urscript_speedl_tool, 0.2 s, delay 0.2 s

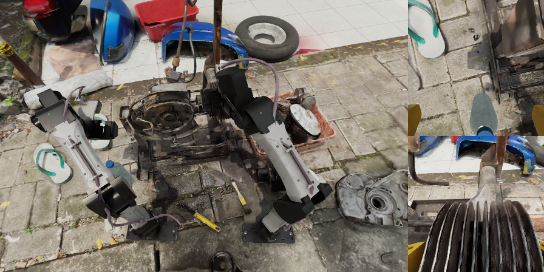R 40 513 499, -21 51 84, 97 3 22, 83. L -388 629 431, 1 88 47, 100 0 -3, 94. Camera 939, -2 84 54, 100 2 0

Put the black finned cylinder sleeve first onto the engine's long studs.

speedl(in_tool([0.002, -0.022, -0.002, -0.01, 0.02, 0.02]), a=5) # right
rq_move(142) # right
speedl(in_tool([0.000, 0.000, 0.000, 0.00, 0.00, 0.00]), a=5) # left
rq_move(0) # left
